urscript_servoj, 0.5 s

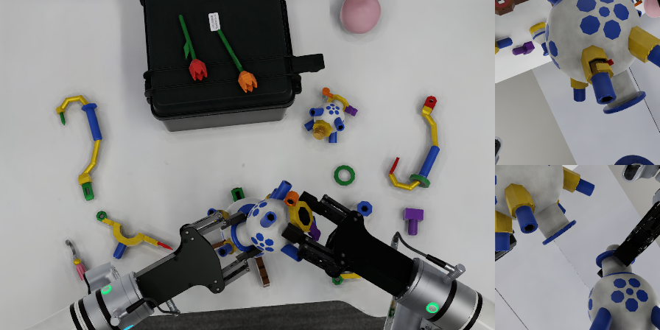R joints 2 100 -148 -56 11 -67 -133, 288 -45 267, 53 84 13, -75 39 54, 52. L joints -1 -117 104 46 -130 -75 -17, 280 30 213, 45 -89 0, 82 41 39, 42. Camera 160 27 977, 27 -1 -96, -5 -100 0
servoj([0.0377, 1.7522, -2.5840, -0.9859, 0.1839, -1.1754, -2.3216]) # right
rq_move(39) # right
servoj([-0.0130, -2.0421, 1.8065, 0.7966, -2.2770, -1.3160, -0.2950]) # left
rq_move(81) # left

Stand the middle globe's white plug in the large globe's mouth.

servoj([0.0410, 1.7539, -2.5832, -0.9950, 0.1868, -1.1643, -2.3167]) # right
rq_move(255) # right
rq_move(255) # left
